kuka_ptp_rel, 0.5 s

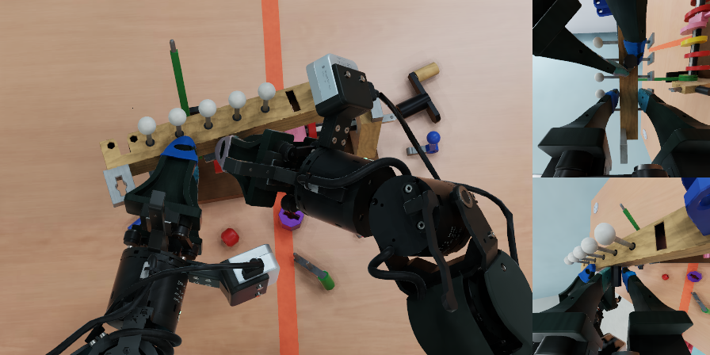R joints 3 9 -24 109 57 -22 -51, 281 38 218, 48 70 -53, 11 -65 -76, 14. L joints 8 -41 50 110 69 10 39, 278 82 218, 96 -25 -14, -12 7 -99, 26. Camera 40 25 918, 30 -2 -95, -6 -100 0

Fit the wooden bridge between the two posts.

R: PTP_REL {A1 -0.02, A2 0.00, A3 0.05, A4 -0.24, A5 -0.25, A6 -0.27, A7 0.03}
R: GRIP(0.0)
L: PTP_REL {A1 -0.01, A2 0.02, A3 -0.15, A4 0.09, A5 0.17, A6 0.14, A7 0.05}
L: GRIP(37.2)
